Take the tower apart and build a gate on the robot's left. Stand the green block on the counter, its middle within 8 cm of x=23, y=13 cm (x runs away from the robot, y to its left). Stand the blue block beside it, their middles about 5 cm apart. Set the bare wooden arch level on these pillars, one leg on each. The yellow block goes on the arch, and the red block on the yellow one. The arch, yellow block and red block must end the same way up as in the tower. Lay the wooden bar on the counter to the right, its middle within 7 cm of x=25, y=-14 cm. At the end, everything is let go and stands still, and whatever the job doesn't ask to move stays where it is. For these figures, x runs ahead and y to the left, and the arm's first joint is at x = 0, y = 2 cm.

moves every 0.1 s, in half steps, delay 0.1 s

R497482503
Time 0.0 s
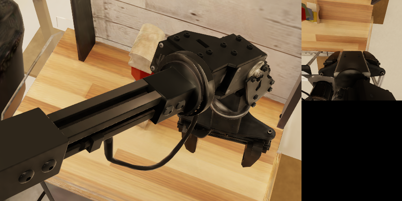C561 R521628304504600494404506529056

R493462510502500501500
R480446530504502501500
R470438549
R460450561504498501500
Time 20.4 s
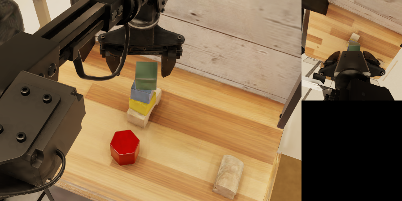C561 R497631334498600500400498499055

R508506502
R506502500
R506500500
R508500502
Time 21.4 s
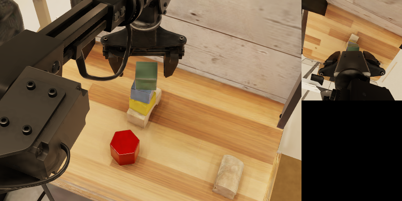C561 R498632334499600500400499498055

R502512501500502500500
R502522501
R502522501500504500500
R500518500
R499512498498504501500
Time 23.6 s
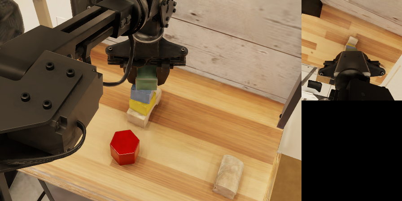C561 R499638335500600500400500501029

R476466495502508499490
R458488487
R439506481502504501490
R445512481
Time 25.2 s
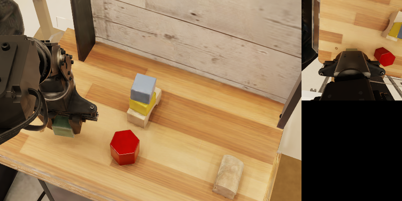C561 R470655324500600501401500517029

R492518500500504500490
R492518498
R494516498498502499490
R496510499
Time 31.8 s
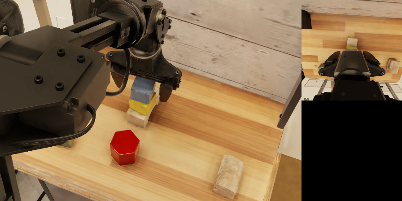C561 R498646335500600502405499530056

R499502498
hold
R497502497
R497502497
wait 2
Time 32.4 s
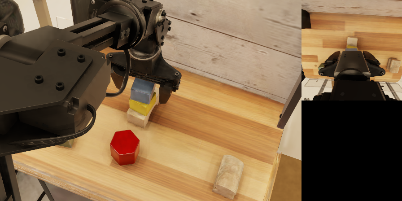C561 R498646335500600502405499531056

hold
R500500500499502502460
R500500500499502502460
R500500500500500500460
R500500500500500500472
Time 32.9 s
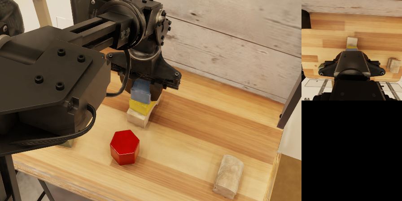C561 R498646335500600502405499532029

R500500500500502500472
R500500500500502500472
R498484499
R496466499500498500490
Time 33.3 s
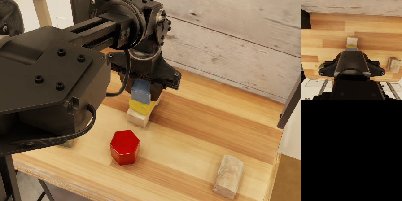C561 R498646335500600501405499532029

R485466502
R475470507502494499490
R452494506500494500490
R434512505500494500490
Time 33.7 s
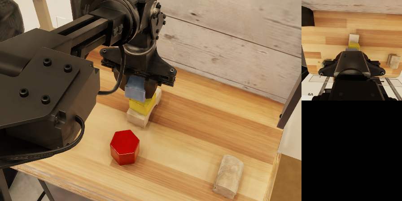C561 R495642334499600500405499532029

R439514507502492499490
R443526503502492499490
R440534505502494501490
R439538500498492499490
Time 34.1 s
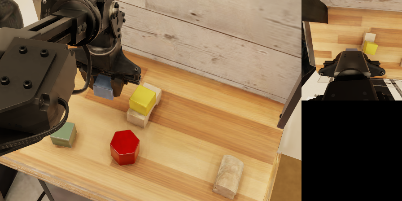C561 R483646336499600502404499529029

R465524500498494499490
R473524500
R474528503500496500490
R473530498
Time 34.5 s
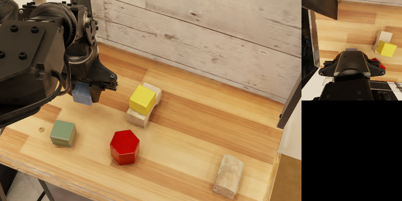C561 R476651336499600501404499527029

R477522499
R485518500500496500490
R490518499
R492518500500496500490
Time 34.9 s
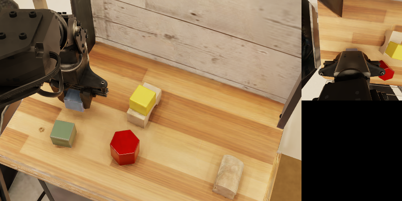C561 R473656336499600501403499525029

R492516500
R494510500
R494510500500496500490
R496512501
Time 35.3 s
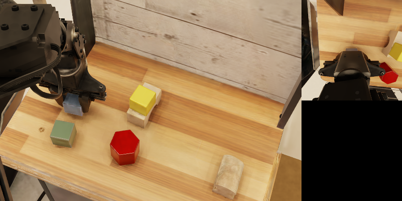C561 R472659336499600501403499524029

R496512499
R496508499
R496502499
hold
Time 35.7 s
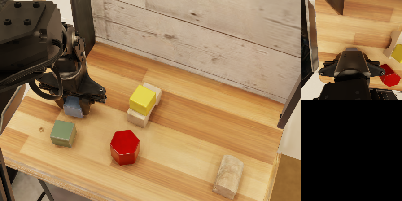C561 R472660336499600501403499524029

hold
R498500499500498500528
R498500499500498500528
R496500499500498500522
R498500501502498501505
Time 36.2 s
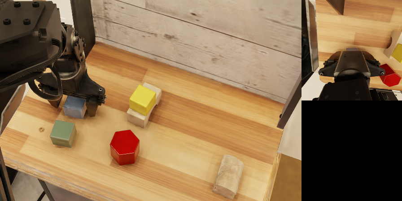C561 R472660336499600501403499524053

hold
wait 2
R500482500
R502464501
R510442503500506500500
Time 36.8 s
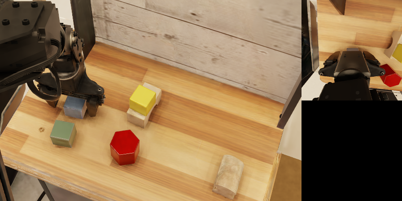C561 R471659336499600501403499523055

R516424503501510498500
R541424504502514499500
R567432506504518499500
R582454506504518499500
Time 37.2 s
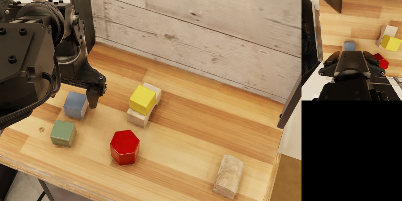C561 R475648334499600498404499528055

R577474503504514499500
R567484500502514499500
R554488500502514499500
R545492503502512499500
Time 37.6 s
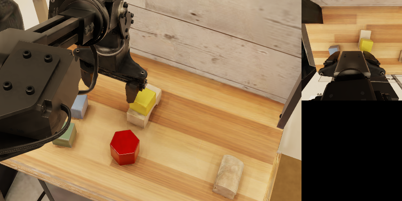C561 R488644334499600500407499537055

R537496501500510500500
R527496500500506500500
R523502499498506499500
R521506500498508499500
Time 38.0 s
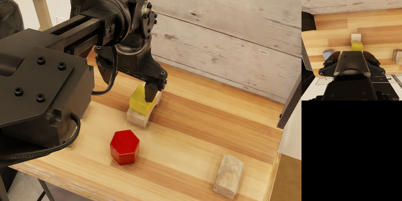C561 R494643334499600501409499542055

R519508500500510500500
R516506501501510498500
R514508502501506498500
R510512503
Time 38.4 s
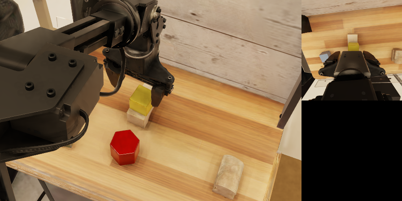C561 R496645334499600500411499546055

R508508502500504500500
R506504502
R508500502
R508498502
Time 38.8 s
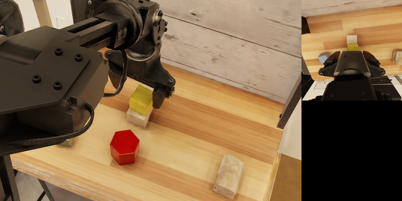C561 R497646334499600499411499546055

R506498502
R508498502
R506498502
hold
hold
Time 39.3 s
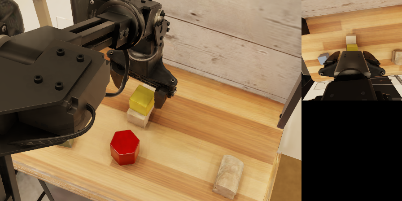C561 R497646334499600500412499547055

hold
R500512500
R499522498
R497526495
R498522493
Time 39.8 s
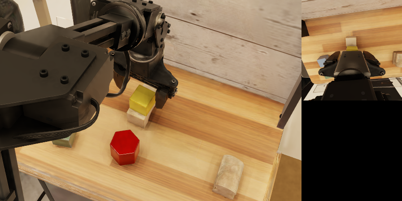C561 R498648335500600501412499547055

R499514496
R499514491
R497516491
R497518491
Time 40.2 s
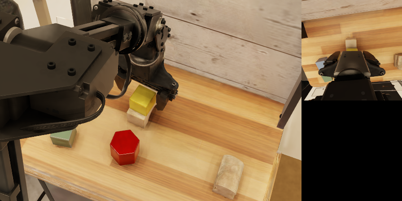C561 R498650335500600502412499547056

R497520491
R496514493
R498508493
R497504495
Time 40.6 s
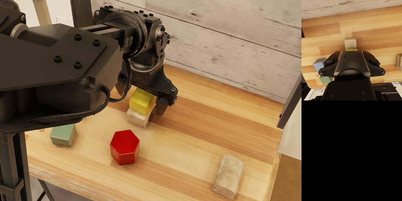C561 R498653335500600501412499548056

R495504494
R497502495
R498504493
R499502498
hold
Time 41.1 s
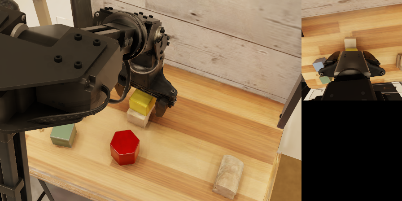C561 R498653334500600501412499548056

hold
hold
R498500499500498500460
R498500499500498500460
R500500500500500500460
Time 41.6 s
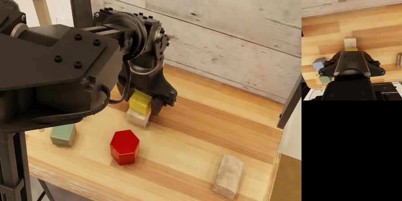C561 R498653334500600501412499548035

R500500500500500500472
R500500500500498500472
R500500500500498500472
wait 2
R502484501
R504466499
R518466497501494498490
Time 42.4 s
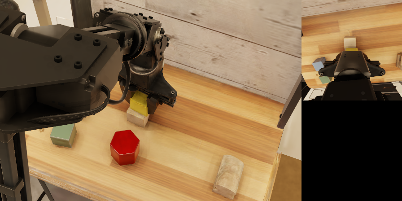C561 R498653333499600500412499547029

R531470495502490499490
R550490486502494501490
R566504483502496499490
R563508484502498499490
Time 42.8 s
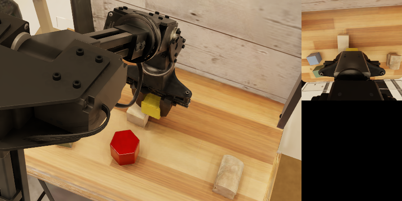C561 R503650330499600499409499541029

R551516491502498499490
R540522493501496498490
R533522495
R524514497500498500490
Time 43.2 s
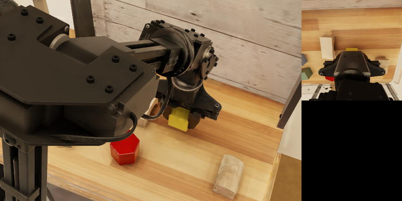C561 R512654327499600499408500539029

R516512501502496501490
R513514504502494499490
R511514504
R511512504501498498490
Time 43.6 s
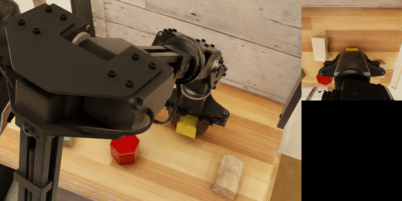C561 R515657327499600499407500536029

R509504505
R506506506
R506510506502498499490
R506508506
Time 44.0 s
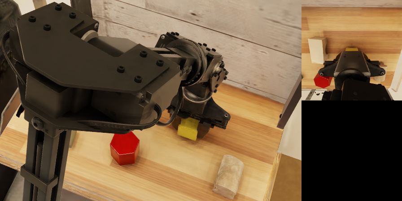C561 R515659327499600499406500535029

R507504504
R507498504
R507496504
R507496504
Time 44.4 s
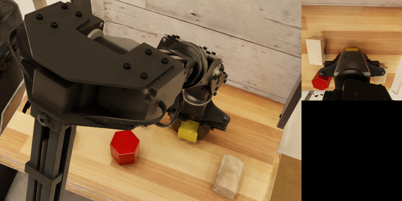C561 R515661327499600499406500535029

R506496506
R505498506
hold
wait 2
R500500500500500500528
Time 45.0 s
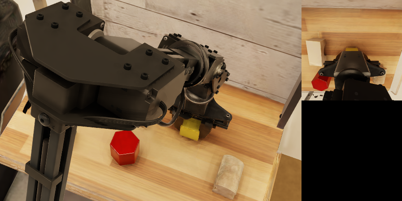C561 R516660327500600499406500535029

R500498500500500500528
R500500500500500500523
R500500500500500500505
hold
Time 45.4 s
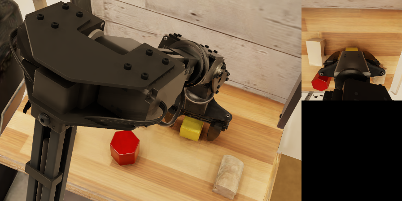C561 R516660327500600499406500535055

hold
R498480499
R498462499
R494436500
R489418503502504501500
R478430510502506499500
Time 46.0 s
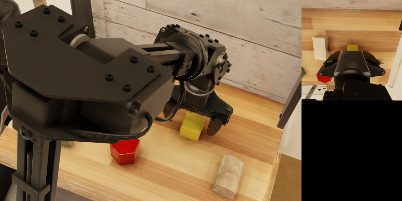C561 R515651327499600499406499535055

R470450516502508499500
R451482523
R439502527500504500500
R455506518
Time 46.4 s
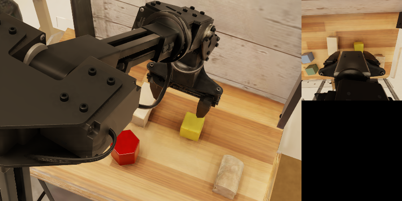C561 R510645330499600500408499540055

R463514512
R465520512498504499500
R467522511
R470518508
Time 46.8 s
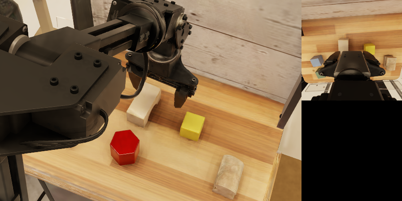C561 R503647334500600502409499542055

R480518502498502501500
R485518502
R485518502498504499500
R485516500
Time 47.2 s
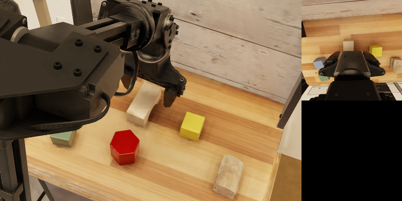C561 R500649336500600502410499543055

R488512498
R491514495
R494518494
R494518494
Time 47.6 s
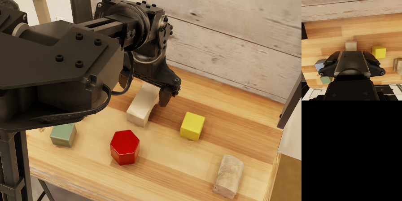C561 R499651337500600503410499544055

R494512492
R494508492
R494506494
R495504494
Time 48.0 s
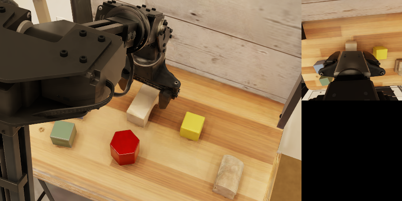C561 R499653337500600502410499544055

R496504493
R494504494
R495504494
R499502498
hold
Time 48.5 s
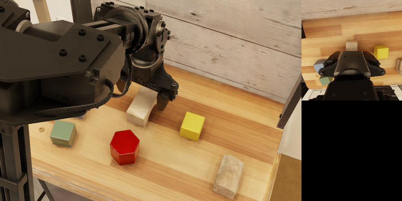C561 R498653336500600501410499544055

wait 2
R498512499
R498520499
R500522500
R501520498
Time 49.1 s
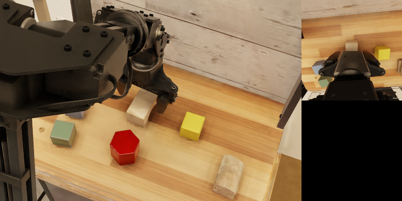C561 R498656336500600501410500544055

R501512498
R501510498
R500514500
R500516500
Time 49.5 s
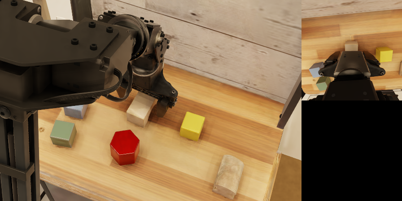C561 R498658336500600501410500544055

R498514499
R498508499
hold
hold
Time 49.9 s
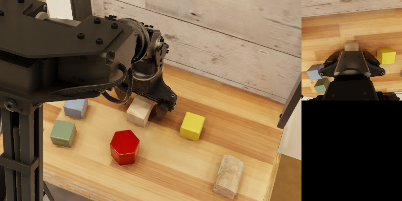C561 R498661336500600501410500544055

hold
R500500500502500501460
R500500500501500502460
R500500500499500502460
